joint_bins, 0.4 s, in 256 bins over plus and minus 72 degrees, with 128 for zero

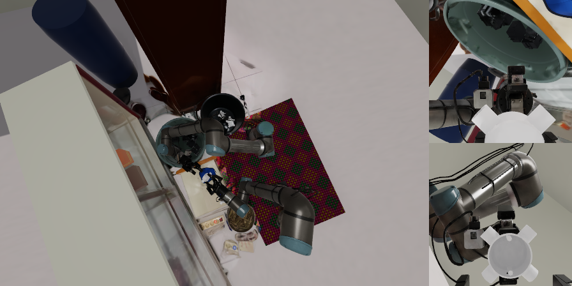R joints 75 -28 54 -2 -52 -75, 556 -93 403, -53 79 32, 57 5 82, 76. L joints 59 -69 133 -225 -115 -21, 509 -39 435, 51 -80 -30, 66 59 -47, 52. Camera 450 -31 1459, -6 -21 -98, -95 30 -1

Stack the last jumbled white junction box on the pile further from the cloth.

130 117 144 122 133 126 222 128 128 128 128 128 128 35
